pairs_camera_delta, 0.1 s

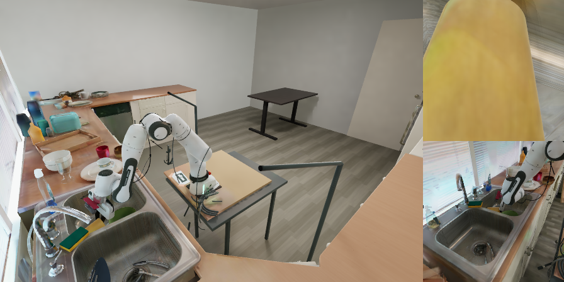R -662 475 1198, -28 91 30, -82 -39 42, 31. Camera 814, 0 -90 -44

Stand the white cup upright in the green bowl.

position x=+8 y=-29 z=-8 rotation rx=+0.1 ry=+0.2 rz=+0.0 grip=+1
